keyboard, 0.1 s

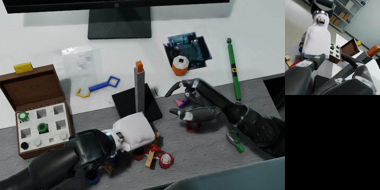R 65 629 322, -96 18 -20, -27 -57 78, 29, tips 3 88 173, 5 140 185, -7 91 119, -27 92 121, -46 95 119. L -8 776 274, 1 100 1, 89 -2 45, 16, tips 14 106 163, 16 149 169, 22 103 108, 41 105 108, 58 110 104. Camera 868, 0 88 48, 100 0 0

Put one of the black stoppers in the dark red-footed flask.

R> z6 L> a1 w2 i1 l1 x10
